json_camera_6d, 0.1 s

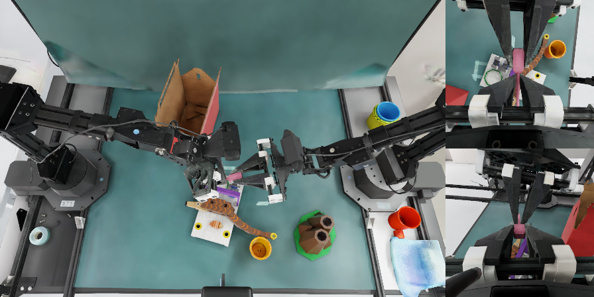R 37 68 713, -97 20 11, -14 -91 40, 15. L -2 75 717, 53 43 73, 8 83 -55, 3. Camera 906, -1 -42 -91
{"right": {"position": [0.037, 0.068, 0.713], "rotation": [-0.179, -0.374, -0.910, -0.144, -0.905, 0.400], "gripper": 0.015}, "left": {"position": [-0.002, 0.075, 0.717], "rotation": [0.846, -0.351, -0.402, 0.083, 0.831, -0.551], "gripper": 0.003}}

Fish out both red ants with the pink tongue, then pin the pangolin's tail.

{"right": {"position": [0.038, 0.068, 0.720], "rotation": [-0.196, -0.372, -0.907, -0.139, -0.905, 0.401], "gripper": 0.000}, "left": {"position": [-0.002, 0.075, 0.717], "rotation": [0.846, -0.351, -0.402, 0.083, 0.831, -0.551], "gripper": 0.030}}
